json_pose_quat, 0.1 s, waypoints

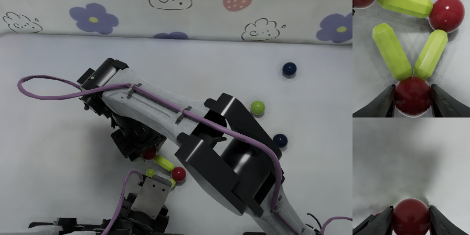R 195 81 52, -27 -17 -95, 61 -80 -3, 34. L 89 72 28, 52 -12 -84, -34 -94 -8, 34. Camera 48 1 721, 33 3 -94, 4 -100 -2
{"right": {"position": [0.195, 0.081, 0.052], "rotation": [0.039, 0.934, 0.318, -0.160], "gripper": 0.034}, "left": {"position": [0.089, 0.072, 0.028], "rotation": [0.013, 0.943, -0.178, 0.279], "gripper": 0.034}}

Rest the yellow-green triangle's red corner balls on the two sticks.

{"right": {"position": [0.179, 0.080, 0.048], "rotation": [0.039, 0.930, 0.320, -0.179], "gripper": 0.000}, "left": {"position": [0.092, 0.073, 0.030], "rotation": [0.011, 0.941, -0.180, 0.287], "gripper": 0.000}}
